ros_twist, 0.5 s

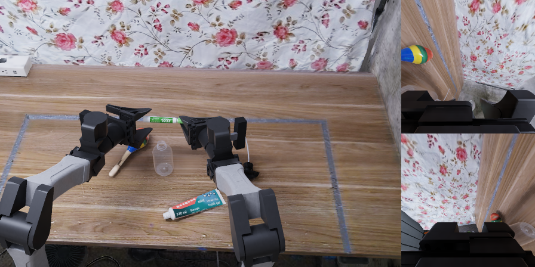R 493 -62 220, 90 37 -23, -26 1 -97, 13. L 496 35 215, 86 -45 -25, 27 -1 96, 64. Camera -330 -138 1166, 63 2 -77, 3 -100 0

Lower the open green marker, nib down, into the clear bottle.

right_twist: {linear: {x: 0.003, y: -0.008, z: -0.005}, angular: {x: -0.02, y: 0.02, z: -0.03}}
right_gripper: {position: 0.000}
left_twist: {linear: {x: 0.001, y: 0.006, z: -0.002}, angular: {x: 0.02, y: 0.01, z: 0.02}}
left_gripper: {position: 0.000}
